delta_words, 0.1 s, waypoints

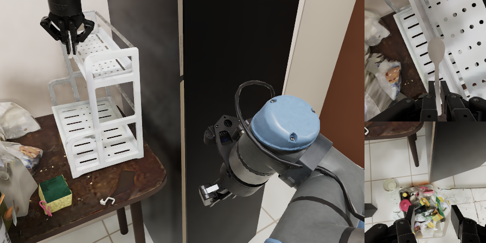R 83 508 438, -17 91 38, 91 0 41, 48. L -299 325 793, -14 97 21, 99 12 9, 10. Camera 698, 0 58 81, 100 0 0

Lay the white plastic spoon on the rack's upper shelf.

R tipaway 1 close 1 L right 22 down 14 away 57 tipaway 1 ccw 2 tipright 6 close 9
